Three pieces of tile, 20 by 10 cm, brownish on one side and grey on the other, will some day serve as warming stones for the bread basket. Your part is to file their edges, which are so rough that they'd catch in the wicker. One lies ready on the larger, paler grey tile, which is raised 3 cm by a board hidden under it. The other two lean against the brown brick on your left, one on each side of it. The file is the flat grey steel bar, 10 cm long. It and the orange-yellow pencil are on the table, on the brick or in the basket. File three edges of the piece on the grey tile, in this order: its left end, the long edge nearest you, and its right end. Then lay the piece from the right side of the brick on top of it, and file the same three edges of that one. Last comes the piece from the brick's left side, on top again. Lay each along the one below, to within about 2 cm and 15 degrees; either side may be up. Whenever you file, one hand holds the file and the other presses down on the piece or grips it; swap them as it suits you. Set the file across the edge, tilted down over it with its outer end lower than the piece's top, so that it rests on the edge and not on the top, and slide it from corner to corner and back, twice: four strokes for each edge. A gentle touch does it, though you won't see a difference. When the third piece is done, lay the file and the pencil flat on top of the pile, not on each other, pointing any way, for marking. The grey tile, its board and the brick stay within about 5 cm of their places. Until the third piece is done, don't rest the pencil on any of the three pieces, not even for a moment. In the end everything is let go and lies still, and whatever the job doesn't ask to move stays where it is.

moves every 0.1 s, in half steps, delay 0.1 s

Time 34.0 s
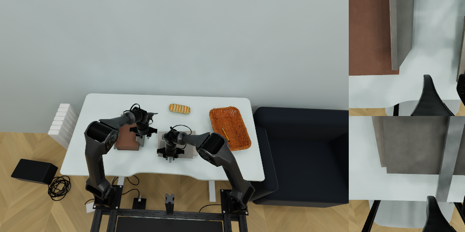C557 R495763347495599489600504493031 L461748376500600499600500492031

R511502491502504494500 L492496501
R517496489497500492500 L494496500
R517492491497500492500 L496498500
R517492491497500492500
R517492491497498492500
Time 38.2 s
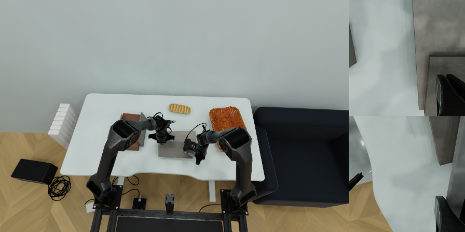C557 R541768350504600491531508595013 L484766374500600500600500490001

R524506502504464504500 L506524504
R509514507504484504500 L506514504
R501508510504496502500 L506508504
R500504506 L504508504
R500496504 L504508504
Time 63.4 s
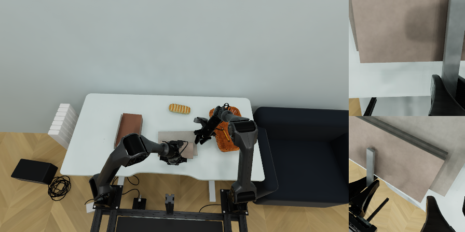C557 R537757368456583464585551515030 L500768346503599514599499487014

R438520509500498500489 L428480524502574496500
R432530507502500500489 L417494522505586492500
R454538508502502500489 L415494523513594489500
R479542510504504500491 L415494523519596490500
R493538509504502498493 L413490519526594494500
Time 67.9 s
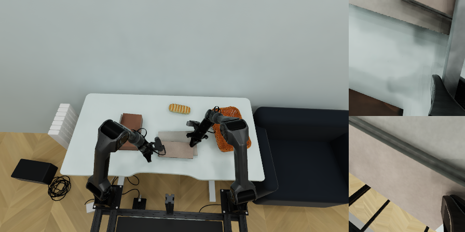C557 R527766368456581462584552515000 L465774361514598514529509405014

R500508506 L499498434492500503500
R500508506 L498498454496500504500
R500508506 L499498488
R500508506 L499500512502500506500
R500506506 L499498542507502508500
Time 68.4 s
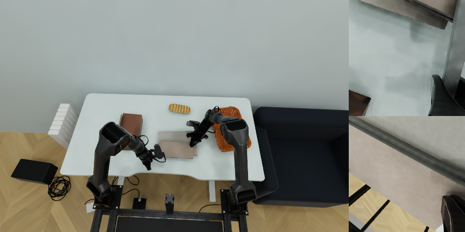C557 R527766368456581462584552515000 L465774351512599510530506405014

R500506506 L503498566509502507500
R500506506 L502498584507504508500
R500508506 L501498592505502508500
R500508506 L501498586501502508500
R500506506 L502498578499500508500
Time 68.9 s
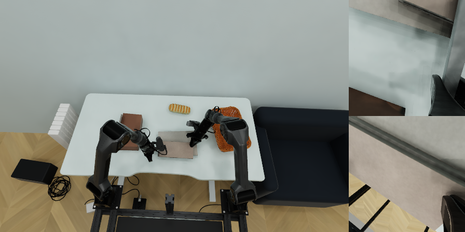C557 R527766368456581462584552515000 L466773365508599514527511405013

R500506506 L500498558496500506500
R500506506 L501498540496500506500
R500506506 L501498510
R500506506 L501498488498502504500
R500508506 L499498458
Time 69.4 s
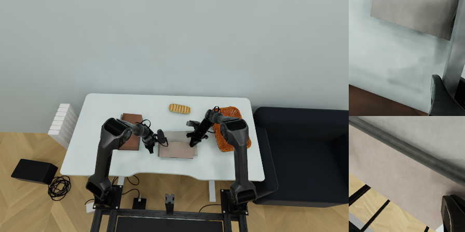C557 R527766368456581462584552515000 L466773374505599513528511405014

R500508506 L495500436
R500506506 L496500416498502504500
R500506506 L495500410
R500508506 L495500412498502504500
R500506506 L496498418
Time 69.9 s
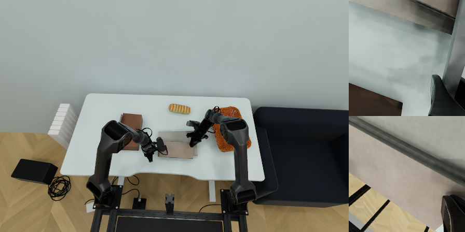C557 R527766368456581462584552515000 L465774360502599511528510405014

R500506506 L497498440498502504500
R500506506 L499496456
R500506506 L502476476500498502500
R500508506 L503458488500494500500
R500508506 L515460489498470496500
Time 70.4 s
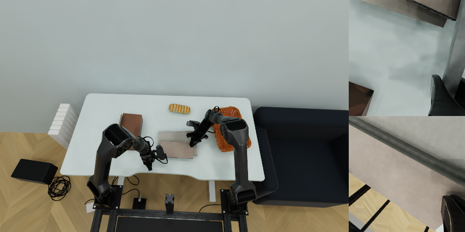C557 R527766368456581462584552515000 L465772350501599510529510405014

R500506506 L523472480493446492500
R500506506 L536482469489422489500
R500506506 L544482467489408485500
R500506506 L547484464487402485500
R500508506 L547486464485402487500
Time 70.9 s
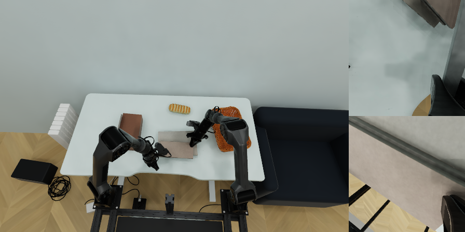C557 R527766368456581462584552515000 L469768345503600505567502426014

R500506506 L538494471485424491500
R500506506 L528502478488444495500
R500506506 L515514487494468496500
R500508506 L506524494496484500500
R500508506 L502520496498494500500
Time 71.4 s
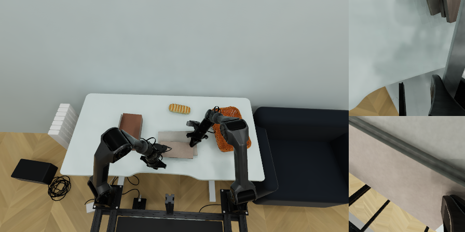C557 R527766368456581462584552515000 L474769339505600500592495462014

R500506506 L504510500
R500506506 L506504502
R500508506
R500508506
R500506506
R500506506
R500506506
R500508506
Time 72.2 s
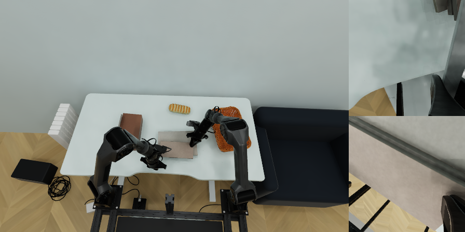C557 R527766368456581462584552515000 L474771339505600499593495464014

R500508506
R500506506
R500506506
R500508506
R500506506
R500506506
R500508506 L498510498502500502500
R500506506 L496520494
R500506506 L496526496
R500508506 L496528498502504500500
R500506506 L506518498
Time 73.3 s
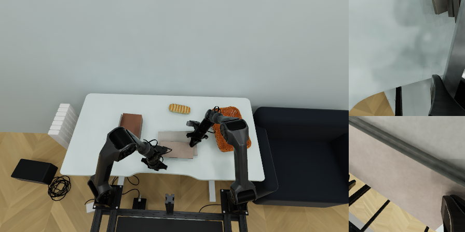C557 R527766368456581462584552515000 L475774339506600500594495465014

R500506506 L516510499
R500506506 L542504495
R500506506 L565502491
R500506506 L589498489
R500506506 L597498488
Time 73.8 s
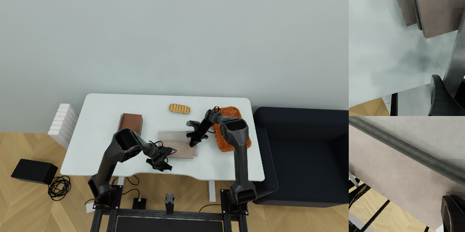C557 R527766368456581462584552515000 L484775339507600501593494464014

R500508506 L605498486
R500506506 L609496484496500504500
R500506506 L609496484494500504500
R500506506 L605496484494500506500
R500508506 L589496485492498507500
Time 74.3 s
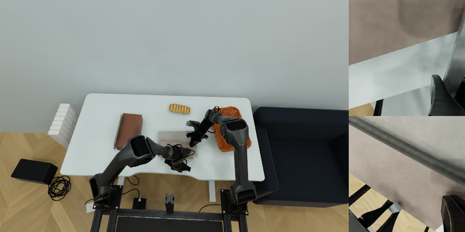C557 R527766368456581462584552515000 L509775337508600501592493462014

R500506506 L575496486492498507500
R500506506 L550496492492498507500
R500506506 L532496496494498506500
R500508506 L500496500496496504500
R500506506 L478494506
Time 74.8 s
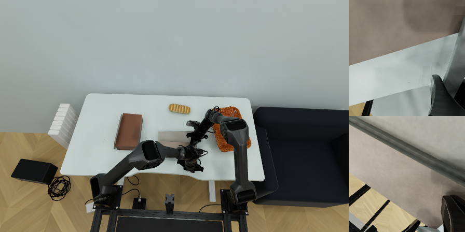C557 R527766368456581462584552515000 L524775336506600498593494463014

R500506506 L448496506
R500506506 L425498510
R500506506 L403496514
R500506506 L389496519
R500506506 L377496520500498500500
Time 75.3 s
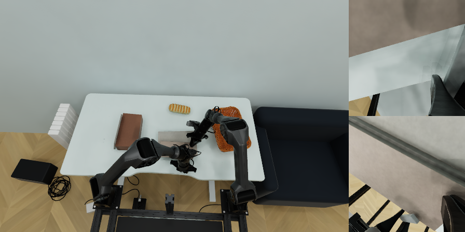C557 R527766368456581462584552515000 L511776335503600496593495464014

R500506506 L371496520
R500506506 L373496518498500500500
R500506506 L377496516498500502500
R500508506 L391494512496500502500
R500506506 L403494512
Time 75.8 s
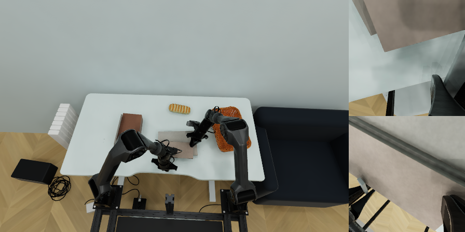C557 R527766368456581462584552515000 L486776338502600494593496464014

R500506506 L428496508496502500500
R500506506 L450496504
R500506506 L482496499496502500500
R500508506 L504498496
R500508506 L534496493
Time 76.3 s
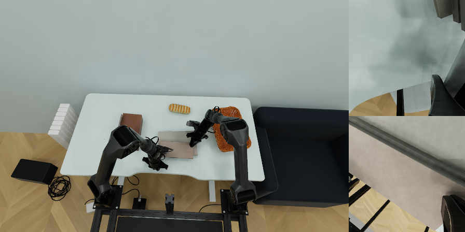C557 R527766368456581462584552515000 L476776339503600492593495463014

R500506506 L560496493
R500506506 L585496485
R500506506 L597496482
R500506506 L607496482496500504500
R500506506 L611496483496502506500
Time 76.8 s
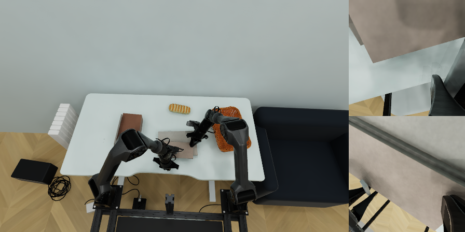C557 R527766368456581462584552515000 L493775338505600492593493464014

R500508506 L609496484494502506500
R500508506 L605496484492500507500
R500506506 L589496485492500507500
R500506506 L577494486493500509500
R500506506 L551494490494500506500
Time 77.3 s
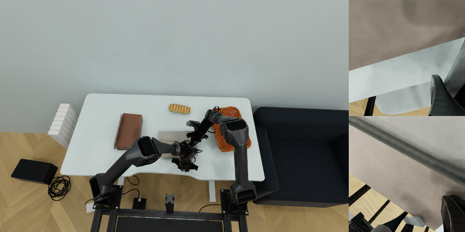C557 R527766368456581462584552515000 L518775336504599489593493464014

R500506506 L532494496494500506500
R500508506 L500494502496498506500
R500506506 L478492506496498504500
R500506506 L448496508
R500506506 L425496510
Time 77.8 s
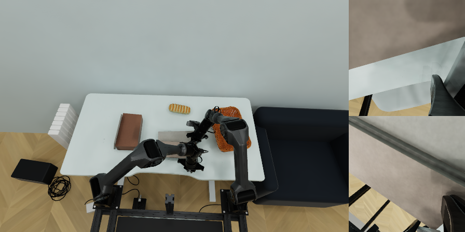C557 R527766368456581462584552515000 L522775334501599487593494463014

R500506506 L401496516
R500508506 L389496519
R500506506 L377496520
R500506506 L371496518500498500500
R500506506 L373496518498500502500
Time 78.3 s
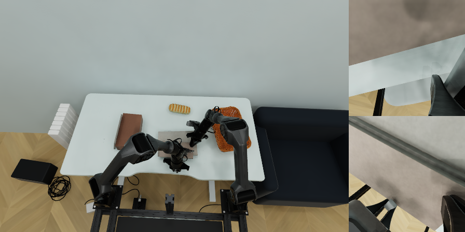C557 R527766368456581462584552515000 L501776336499599485593495464014

R500508506 L377496516
R500506506 L391494512496500500500
R500506506 L402496510
R500506506 L431494509496500500500
R500506506 L450494506
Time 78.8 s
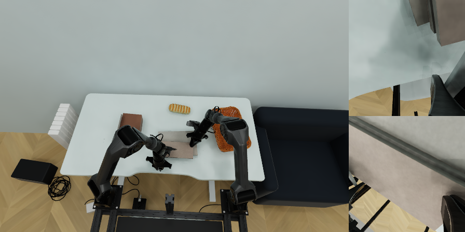C557 R527766368456581462584552515000 L478776338499598482593495464014

R500506506 L476468506496498502500
R500506506 L492444505496496502500
R500508506 L538428519479480510500
R500508506 L577422532461464517500
R500506506 L585450534455460519500
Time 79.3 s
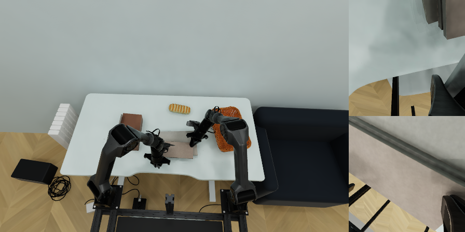C557 R527766368456581462584552515000 L480768342499597477595494470014

R500506506 L572484521451462520500
R500506506 L534502503465476517500
R500508506 L508500495479488512500
R500506506 L492494495490494507500
R500506506 L492492497494498502500
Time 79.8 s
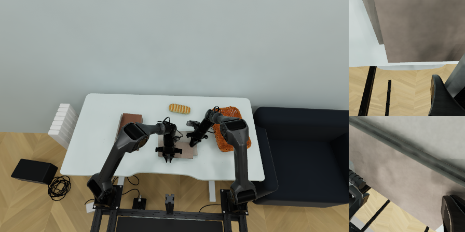C557 R527766368456581462584552515000 L493766346496590457599499489014

R500508506 L492494497
R500506506 L492494497
R500506506 L494494496
R500506506 L494496498
R500506506 L496498500
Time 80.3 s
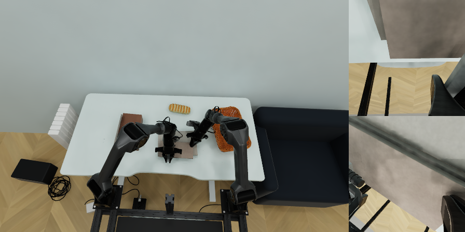C557 R527766368456581462584552515000 L492765346496589455599499489014

R500506506
R500506506
R500506506
R500506506
R500508506 L500512500498498502500
R500506506 L500526500494498502500
R500506506 L500532502
R500506506 L500534502
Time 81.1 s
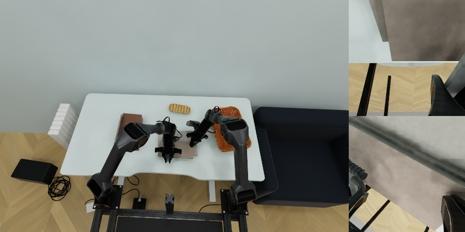C557 R527766368456581462584552515000 L492767346495588454600500491014

R500506506 L502522504498502498519
R500506506 L504512504500502498519
R500506506 L504508506502502498511
R500508506 L504508504
R500506506 L502508504
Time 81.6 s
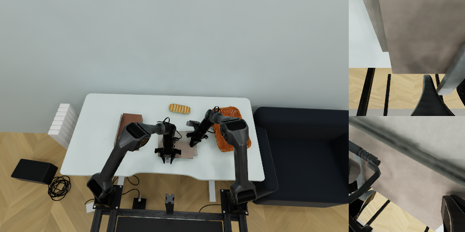C557 R527766368456581462584552515000 L492769346495588452600500491031

R500506506 L502508504
R500508506 L498476504
R500508506 L496442504
R500488506 L471422536516500497500
R498468504504500500500 L445412568530498496500
R485458491501502488507 L409416595542498497500
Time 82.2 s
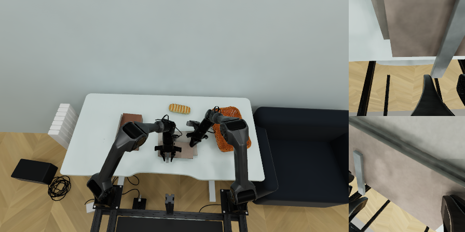C557 R527766368456581462584552514000 L491762348498589455600498490031

R470448478498504478507 L390420611550498496500
R438454449497510456512 L380418608554500498500
R416470428499518438510 L375418602556502500500
R399476416511526435514 L392430579548502502500
R393474414523532438510 L410442559540502503500
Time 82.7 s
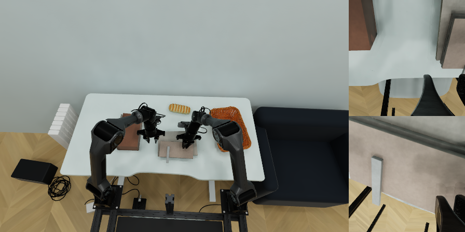C557 R515761362475591467595529510015 L469744370501599487600498493031

R396472420533536455513 L446466532524504502500
R398470426538538467509 L473484516514504503500
R432490449529528482505 L490494505506504502500
R466508475519518490500 L494496502
R494506496510510497500 L496496502
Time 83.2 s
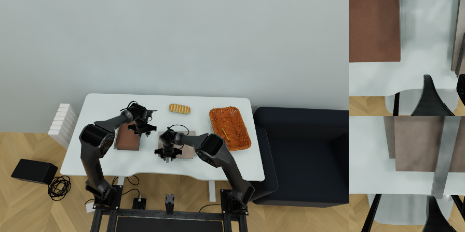C557 R492760346497599487600503493031 L460739375500600498600500492031

R510502499504506496500 L496496502
R516498495 L496496502
R516494495
R516494497
R516494497
